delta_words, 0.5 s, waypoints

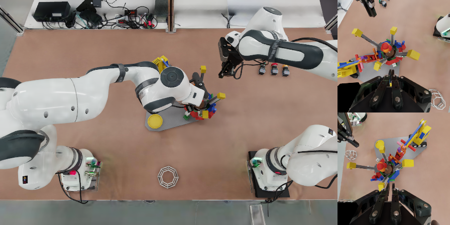R 271 787 495, -27 95 -15, 2 16 99, 9. L 89 793 337, 25 95 17, 38 7 -92, 0. Camera 1058, 0 94 34, 100 0 0

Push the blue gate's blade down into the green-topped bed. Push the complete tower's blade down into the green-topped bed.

R left 76 up 17 away 72 tipnear 13 ccw 4 tipright 12 close 9 L right 82 up 24 near 63 tipaway 15 cw 18 tipleft 19 close 1
